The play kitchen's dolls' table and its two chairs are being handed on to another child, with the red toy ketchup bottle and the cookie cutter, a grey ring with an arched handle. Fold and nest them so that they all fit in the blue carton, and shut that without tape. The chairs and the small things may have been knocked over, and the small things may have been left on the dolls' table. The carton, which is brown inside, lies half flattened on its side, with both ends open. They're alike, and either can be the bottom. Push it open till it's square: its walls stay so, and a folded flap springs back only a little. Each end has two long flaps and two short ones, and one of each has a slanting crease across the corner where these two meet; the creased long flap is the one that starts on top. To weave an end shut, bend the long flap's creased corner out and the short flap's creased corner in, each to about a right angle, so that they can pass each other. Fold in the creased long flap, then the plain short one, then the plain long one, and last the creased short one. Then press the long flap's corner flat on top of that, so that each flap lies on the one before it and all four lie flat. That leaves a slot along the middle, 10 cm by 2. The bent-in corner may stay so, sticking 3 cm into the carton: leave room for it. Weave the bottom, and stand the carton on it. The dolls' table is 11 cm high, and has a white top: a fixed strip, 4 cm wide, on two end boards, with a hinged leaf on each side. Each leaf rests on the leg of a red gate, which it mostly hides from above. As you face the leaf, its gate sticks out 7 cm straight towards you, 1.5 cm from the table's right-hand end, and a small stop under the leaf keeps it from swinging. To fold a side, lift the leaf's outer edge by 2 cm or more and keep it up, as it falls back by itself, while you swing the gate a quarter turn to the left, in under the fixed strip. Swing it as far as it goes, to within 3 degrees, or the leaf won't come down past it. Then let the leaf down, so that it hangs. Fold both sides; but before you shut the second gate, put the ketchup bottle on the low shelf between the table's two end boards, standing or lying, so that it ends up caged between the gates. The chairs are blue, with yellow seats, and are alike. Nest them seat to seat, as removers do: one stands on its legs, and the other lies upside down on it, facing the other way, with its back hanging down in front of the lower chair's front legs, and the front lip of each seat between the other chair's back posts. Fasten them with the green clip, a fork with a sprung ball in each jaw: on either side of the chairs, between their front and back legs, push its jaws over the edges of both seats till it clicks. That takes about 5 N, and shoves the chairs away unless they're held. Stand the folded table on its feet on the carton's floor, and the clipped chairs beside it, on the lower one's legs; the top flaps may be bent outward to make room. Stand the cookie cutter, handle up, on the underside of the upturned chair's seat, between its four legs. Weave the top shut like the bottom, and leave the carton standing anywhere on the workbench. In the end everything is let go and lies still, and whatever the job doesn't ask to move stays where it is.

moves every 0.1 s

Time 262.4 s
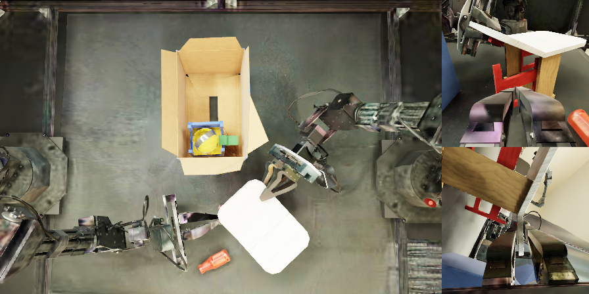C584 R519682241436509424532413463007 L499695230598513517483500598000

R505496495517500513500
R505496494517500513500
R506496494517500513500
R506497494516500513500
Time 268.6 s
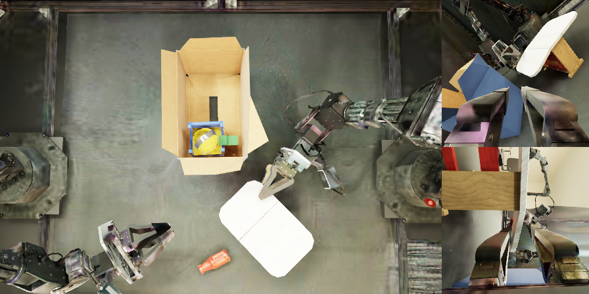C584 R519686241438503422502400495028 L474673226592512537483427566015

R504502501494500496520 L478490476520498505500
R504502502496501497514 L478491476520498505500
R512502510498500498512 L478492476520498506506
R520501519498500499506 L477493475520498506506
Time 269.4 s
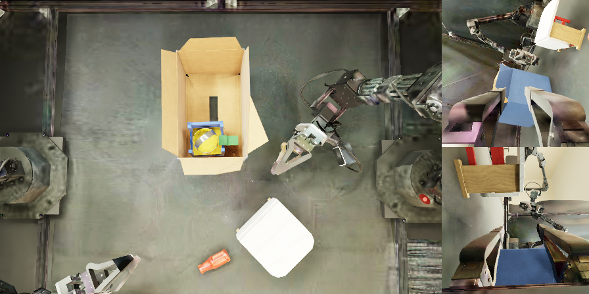C584 R528686255437502423501400497049 L459665214588504546492403525024

R516470500504496503500 L485496481514499504500
R512463495505495504500 L485496481513500504500
R512468491508494507500 L482495479515500504506
R512473489512493510500 L479493476518499505506
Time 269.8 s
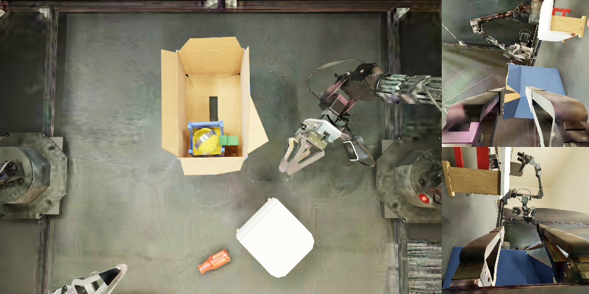C584 R532676254441505419509401487049 L453663210587500549497400506028

R513477487515492512500 L485496480513500503500
R512480486515491512500 L493500487505501501500
R512482485515491512500 L499502493
R511482484516491512500 L500502494
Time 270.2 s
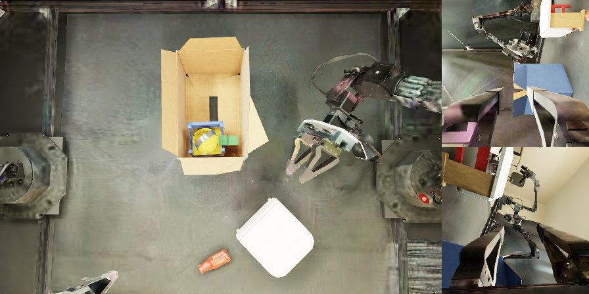C584 R535669251447512416526408470049 L450662207587498549499400498029

R510483485516491513500 L500502494
R509483486516490513500 L500502494
R508484487516490513500 L501502495
R508483487517490514500 L501501497
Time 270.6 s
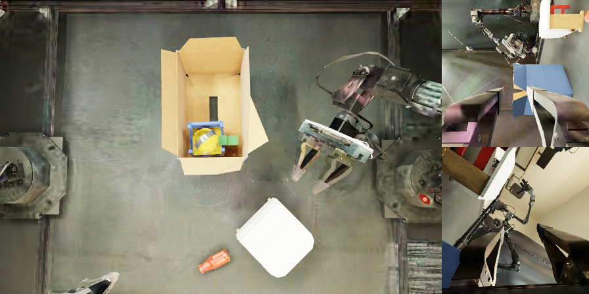C584 R538663247453521414545422457049 L450662206587498549499400498029

R507484488516490514500 L500501498
R506484488516489514500 L500501498
R505485488515489513500
R504486487515488513500
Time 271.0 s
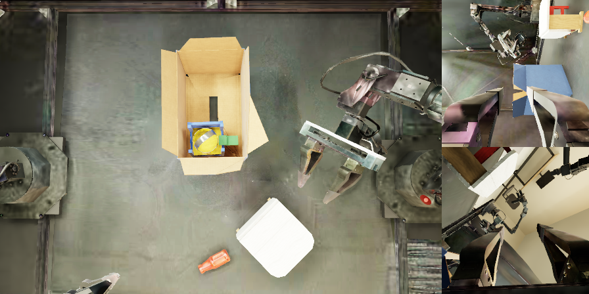C584 R541658244460529413563440450049 L450662206587498549499400498029

R503486486515487514500
R502487486514487514500
R501488486514486513500
R500489486514486513500
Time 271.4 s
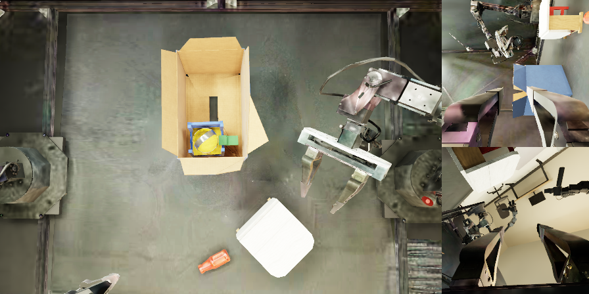C584 R542654239468538413579460453049 L450662206587498549499400498029

R498490486513485513500
R497491485513484513500
R496492484512483513500
R495492484512483513500
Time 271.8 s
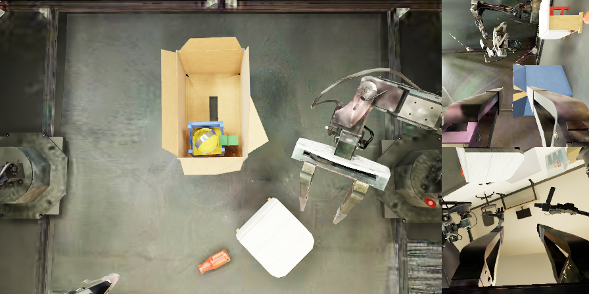C584 R541652235477547414591480465049 L450662206587498548499400498029

R494493485511484512500
R493495487509486510500
R493497489507488508500
R494498491506490506500
